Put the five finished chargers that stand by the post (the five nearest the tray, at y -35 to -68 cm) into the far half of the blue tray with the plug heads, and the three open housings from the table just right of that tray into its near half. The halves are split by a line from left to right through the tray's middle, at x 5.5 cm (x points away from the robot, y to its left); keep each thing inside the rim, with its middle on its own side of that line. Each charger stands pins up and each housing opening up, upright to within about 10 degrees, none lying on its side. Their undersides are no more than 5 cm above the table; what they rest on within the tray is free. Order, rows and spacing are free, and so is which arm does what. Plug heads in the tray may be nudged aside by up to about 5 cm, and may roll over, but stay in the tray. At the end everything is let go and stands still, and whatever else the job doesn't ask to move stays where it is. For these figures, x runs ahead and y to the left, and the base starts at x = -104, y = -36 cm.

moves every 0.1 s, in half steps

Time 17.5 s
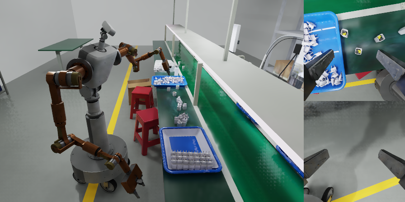C527 R483763449546587483468499405084e369685483 L550665741539592493481501402069e454640773 E548545

L496594473500530504489
L497606492501528503490
L496594498501516503493
L496576500501504503495
L498550499
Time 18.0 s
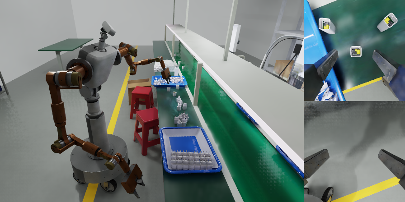C527 R483763449546587483468499405084e369685483 L549689738534593487465500406057e447647768 E548545

L498530499
L500514500
hold
hold
hold
L503510499
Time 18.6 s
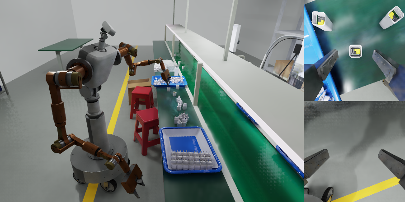C527 R483763449546587483468499405084e369685483 L549692738534593487465500406057e446649766 E548545

L504520497
L504540497500498500500
L505558496500496500500
L502552496
L502538496
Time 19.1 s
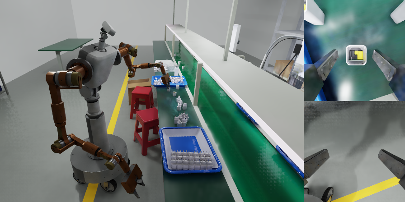C527 R483763449546587483468499405084e369685483 L550703738534593488466500406057e444653763 E548545

L501528498
L498522499
L500512500498500499460
L500504500498500499460
L500500500500500500465
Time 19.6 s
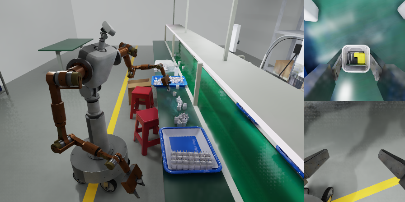C527 R483763449546587483468499405084e369685483 L550707738535593488466500406034e443655761 E548545

L500500500500500500467
L500500500500500500467
L500500500500500500467
L500488500
L500478500
L500456504500498500490
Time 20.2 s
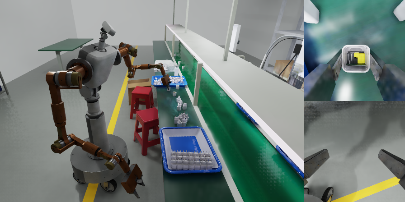C527 R483763449546587483468499405084e369685483 L550704737535593487466500406034e444654762 E548545

L500434513
L503438542500490500490
L503448567502482501490
L503470597502476501490
L504488617500470500490
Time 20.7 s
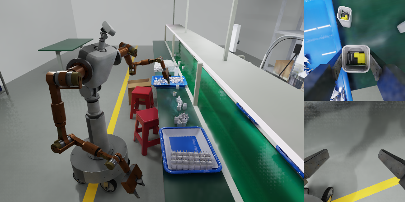C527 R483763449546587483468499405084e369685483 L551691755536593493481500402034e445648768 E548545

L502508612500470500490
L503526601500474500490
L503546567500486500490
L500562538
L500552518
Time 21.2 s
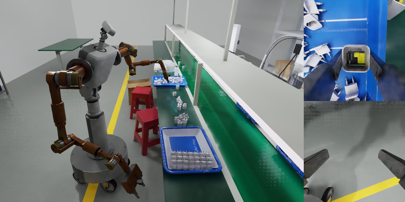C527 R483763449546587483468499405084e369685483 L552701775536593499497501400034e443648767 E548545

L499540502
L500526500
L500516500
L500508500
hold
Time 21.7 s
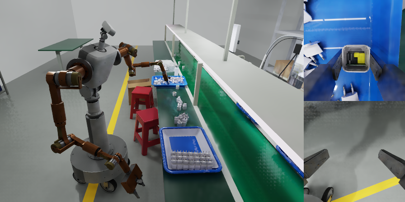C527 R483763449546587483468499405084e369685483 L552706775536593499497500400034e442651765 E548545

hold
hold
L500500500500498500514
L501502498500498500509
L501490498
L500474500
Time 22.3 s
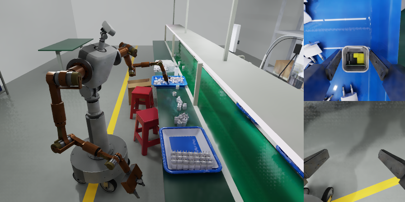C527 R483763449546587483468499405084e369685483 L552705775536593499497500400044e443651765 E548545

L502452488
L503436477500496500500
L509448439500490500500
L514464405500486500500
L520478384501484498504
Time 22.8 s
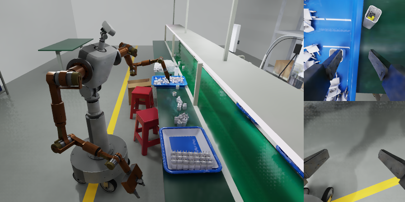C527 R483763449546587483468499405084e369685483 L554692760536593502506500400044e448651765 E548545

L521496371501480498500
L520500368500480500500
L521500366500480500500
L523498367499480497506
L522498369499480497506
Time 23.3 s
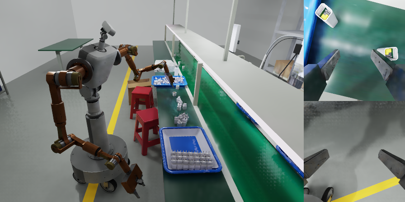C527 R483763449546587483468499405084e369685483 L559693725535593510526501403051e464663750 E548545

L520498386500486500500
L517498403500492500500
L511498436499494497500
L509498462
L503500481
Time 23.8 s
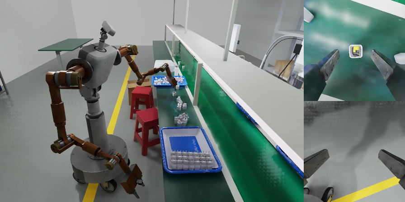C527 R483763449546587483468499405084e368685483 L562692705535593512531500405052e476669736 E548545

L501498494
hold
hold
L504510502500496500500
L505520503
L505538503500496500500
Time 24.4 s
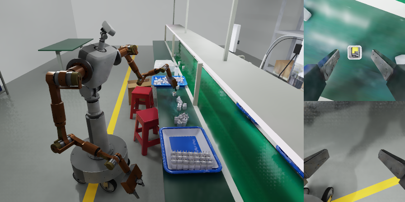C527 R483763449546587483468499405084e368685483 L563695705535593513533500406052e475669735 E548545

L507554504
L504548502
L500536500
L500526500
L500520500
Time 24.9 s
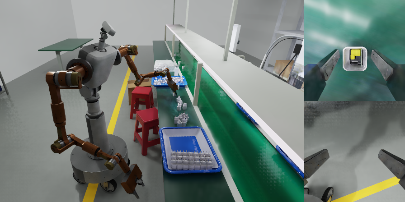C527 R483763449546587483468499405084e368685483 L564706706535593513534500406052e471671734 E548545

L500510500500498500460
L500504500500498500460
L500500500500500500467
L500500500500500500467
L500500500500500500467
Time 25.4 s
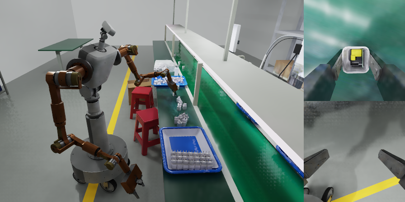C527 R483763449546587483468499405084e368685483 L564707706535593513535500406034e471671734 E548545

hold
L500490500
L500478500
L499452502
L499430506
L493436530500506500490
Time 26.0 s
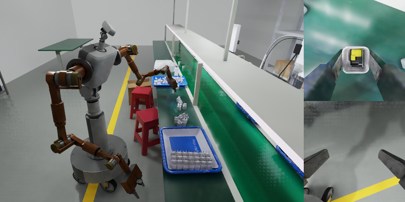C527 R483763449546587483468499405084e368685483 L563696707535593513534500406034e473669736 E548545

L486448553500508500490
L473472583500512500490
L468490605500516500490
L462498618502518501490
L460500621500520500490
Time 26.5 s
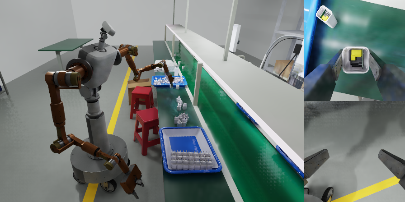C527 R482762448546587483467499406084e368685483 L556691731536593507519500402033e460660753 E548545

L459502623500520500490
L457500622502520501490
L458500620501518503490
L461500619499516502490
L467512604500512500490
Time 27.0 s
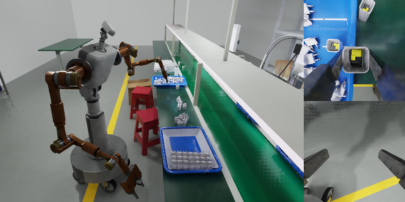C527 R482762448546587483467499406084e368685483 L546691763537593500500500400033e439649766 E548545

L469524585500508500490
L479546554
L488566532500502500490
L495556513
L497540501
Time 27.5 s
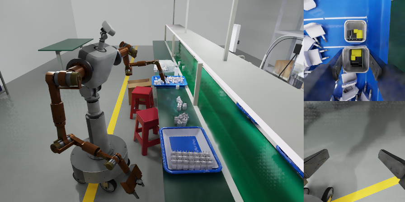C527 R482762448546587483467499405084e368685483 L542703775537593499497500400033e432649765 E548545

L498526499
L500518500
L500508500
hold
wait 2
L501500498500500500514
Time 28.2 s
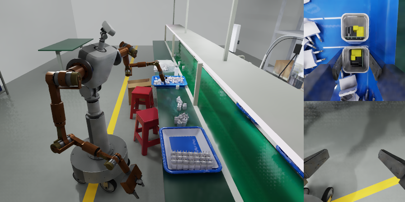C527 R482762448546587483468499405084e368685483 L542706774537593499497500400036e432650764 E548545

L500500500500500500509
hold
hold
hold
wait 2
L500488500
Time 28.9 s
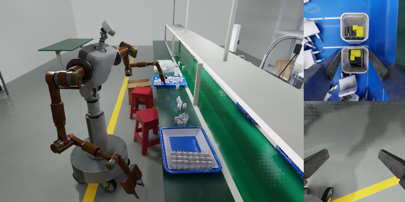C527 R482762448546587483468499405084e368685483 L542706774537593499497500400043e433650764 E548545

L500478500
L507458495500494500500
L514440489500486500500
L538448475500466500500
L556462461500450500500
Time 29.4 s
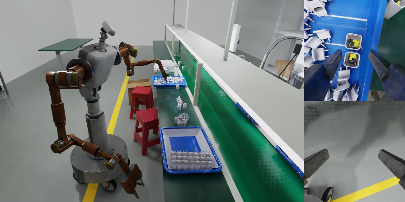C527 R483763449546587483468499405084e368685483 L547695771536593506518500402043e440650764 E548545

L562476455501446498504
L561490457501442498500
L561496457500442500500
L560496459500442500500
L562496456501442498505
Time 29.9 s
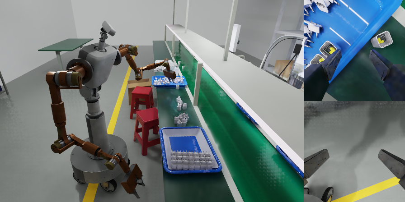C527 R483763449546587483468499405084e369685483 L562694760526593525568501427048e466660753 E548545

L564496452501442498505
L564496452501450498500
L564496452498456499500
L545496465498472499500
L530496477500488500500
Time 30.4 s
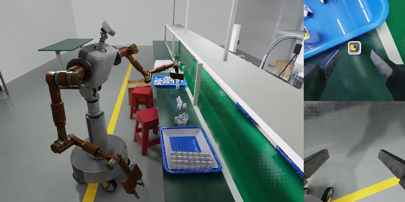C527 R483762448546587483468499405084e368685483 L577692750515593534591500458050e490662737 E548545

L512500490
hold
hold
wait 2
L497512505492500503500
L494524511483500507500
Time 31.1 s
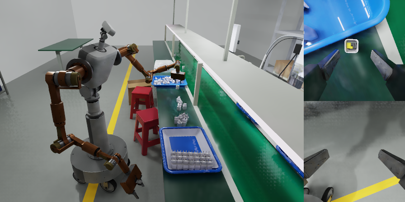C527 R482762448546587483467499406084e368685483 L578695749512594531591501459050e493662735 E548545

L494536512474500511500
L494542511471500512500
L499538506484500505500
L500534504
L499530502
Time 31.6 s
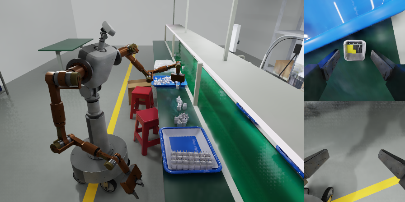C527 R482762448546587483467499406084e368685483 L577704751507598516591500459050e493662736 E548545

L498526499
L500514500500500500460
L500504500500500500460
L500500500500500500467
L500500500500500500467
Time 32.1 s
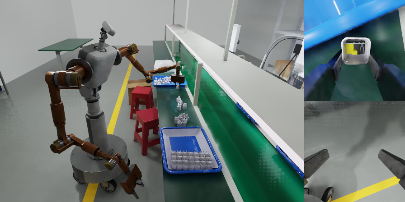C527 R482762448546587483467499406084e368685483 L577707751507599516591500459034e492662736 E548545

L500500500500500500467
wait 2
L500488500
L500476500
L500448500
L499424502
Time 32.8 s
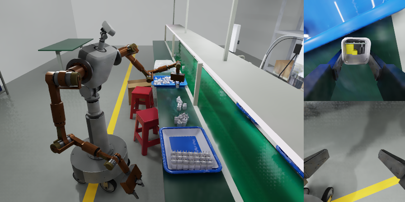C527 R482762448546587483467499406084e368685483 L576700751506599516591501459033e493661737 E548545

L488424519500494500490
L476432533500488500490
L458458559500484500490
L440482581500480500490
L428494596500476500490
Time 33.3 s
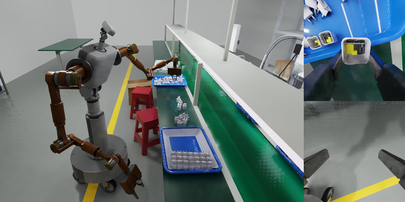C527 R482762448546587483467499406084e368685483 L566687765504599516596500472033e490658744 E548545

L424500600502474501490
L438522581502480501490
L453540561500486500490
L470562536500492500490
L485580517
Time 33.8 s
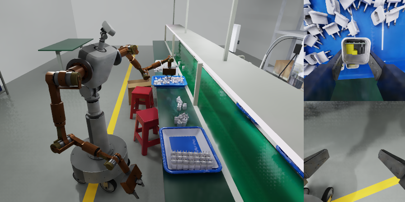C527 R482762448546587483467499405084e368685483 L554696783503598518599500487033e478659749 E548545

L493564505
L497544501e495514484
L500528500
L498518499
L500508500
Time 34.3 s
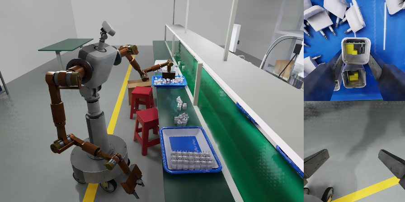C527 R482762448546587483467499405084e368685483 L553706783502598517599501486033e475663747 E548545

hold
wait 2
L500500500500498500514
L500502500500498500509
hold
hold
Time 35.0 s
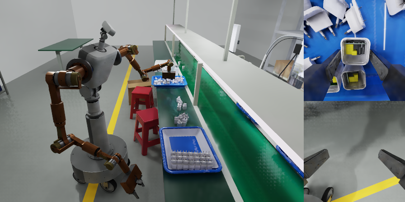C527 R482762448546587483467499405084e368685483 L553706783502598518599501487044e475663747 E548545

hold
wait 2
L500488500
L500476500
L500452496500506500500
L502432492500512500500
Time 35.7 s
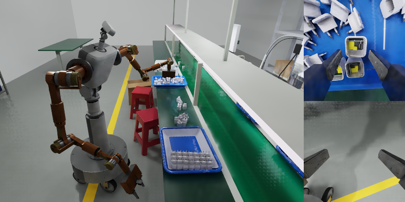C527 R482762448546587483467499405084e368685483 L552700782502598517599501485043e476662748 E548545

L507430470503524499500
L509436448503534499500
L513460419503546499500
L515480397505554498500
L514494395505558498500
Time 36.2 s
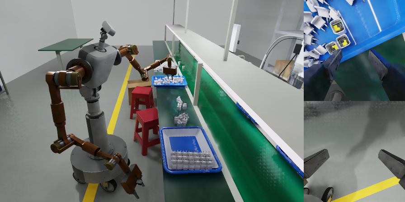C527 R483762448546587483468499405084e368685483 L556687763511598518584500446043e477661749 E548545

L514500399504560497500
L511502404504560497500
L512502407504560497500
L513500410502560496505
L514500413503560495505
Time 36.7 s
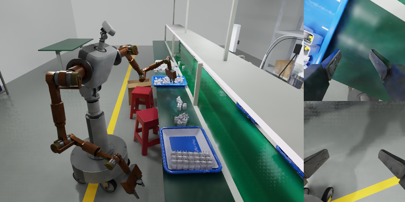C527 R483762448546587483468499405084e368685483 L560687737523597511540501408046e475662748 E548545

L513502414503560495500
L511502413500560496500
L511500413500560496500
L511500413500560496500
L513500410498558495500
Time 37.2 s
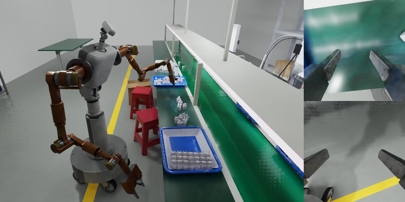C527 R483762448546587483468499405084e368685483 L563688713529596495482500402047e476660748 E548545

L512500407498558495500
L513500401498560495505
L515498397497560496505
L516498391497558496500
L517498385496556495500
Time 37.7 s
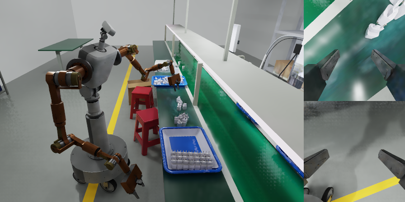C527 R483763448546587483468499405084e368685483 L566688684525594476431500427052e486659744 E548545

L515498402496542498500
L513498419498530499500
L509498444498520499500
L506498467498510499500
L503500486
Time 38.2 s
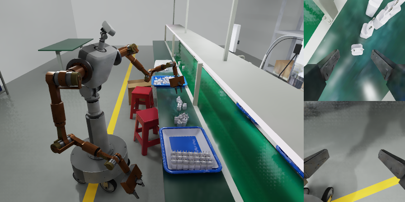C527 R482763448546587483468499405084e368685483 L569687669520593470417500444052e496658737 E548545

L500500496
hold
hold
L502512496500496500500
L501524494
L500550491500492500500
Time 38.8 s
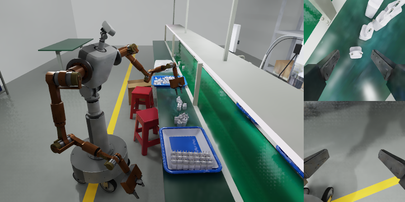C527 R482763448546587483468499405084e368685483 L570691667521593470418500442052e495660736 E548545

L500572491500486500500
L498564495500492500500
L498550499
L498536499
L498526499
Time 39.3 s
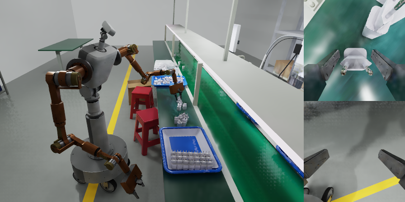C527 R482763448546587483468499405084e368685483 L570705666523593471422500438052e488664734 E548545

L500514500500500500460
L500504500500500500460
L500500500500502500468
L500502500500502500468
L500502500500500500468
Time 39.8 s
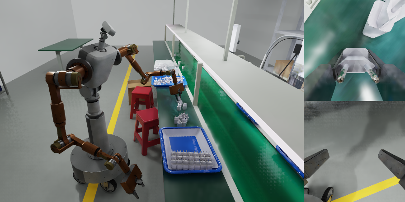C527 R482763448546587483468499405084e368685483 L569706666523593471421500438033e488664734 E548545

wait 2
L500488500
L500476500
L501452507
L503432515500498500490
L511436544500492500490
L515448571500488500490
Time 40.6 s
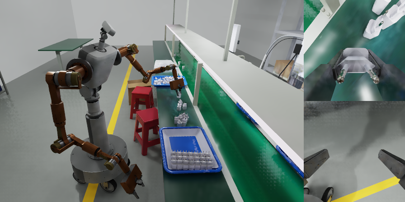C527 R482763448546587483467499405084e368685483 L571693671523593471423499436033e491661737 E548545

L518470600500482500490
L521488619500478500490
L521498626500476500490
L521500626500474500490
L521500626500472500490
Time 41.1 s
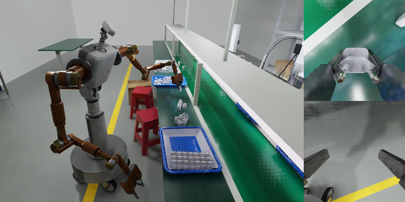C527 R482762448546587483467499405084e368685483 L576690703529593477440499420033e484656750 E548545

L521500626502472501490
L521500626502470501490
L521500626500468500490
L521500626500470500490
L522500624500470500490
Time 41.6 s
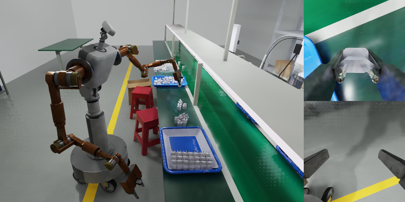C527 R482762448546587483467499405084e368685483 L582690737533593486465499406033e479651757 E548545

L522498624500472500490
L522498624500472500490
L522498624501474498490
L522498624501476498490
L521510617500480500490
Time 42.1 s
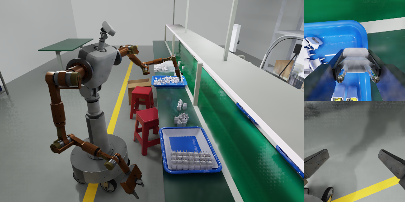C527 R482762448546587483467499405084e368685483 L587691768536593495488500401033e480645762 E548545

L519520607500484500490
L513542574500490500490
L509560543
L506552519
L501542503
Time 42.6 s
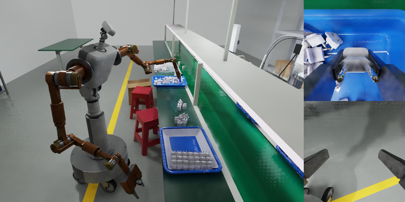C527 R482762448546587483467499405084e368685483 L591702787536593499496501400033e485643762 E548545

L501528498
L500516500
L500508500
hold
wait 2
L500498500500498500514
